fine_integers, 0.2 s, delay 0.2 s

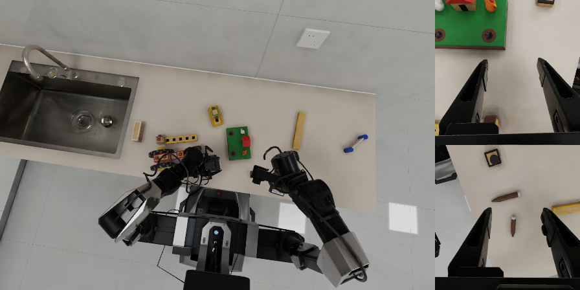R 288 -177 231, 22 12 -97, 96 -18 20, 49. L 308 35 131, 27 -70 -66, -95 -29 -9, 47. Camera 239 20 950, 18 3 -98, 13 -99 -1
28816,-17715,23142,23462,19724,3794,4944,30783,3534,13109,20062,-15466,9770,4665

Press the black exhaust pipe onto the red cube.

28869,-17784,23297,23460,19705,3825,5006,29248,-6596,7974,16773,-14533,10674,4714
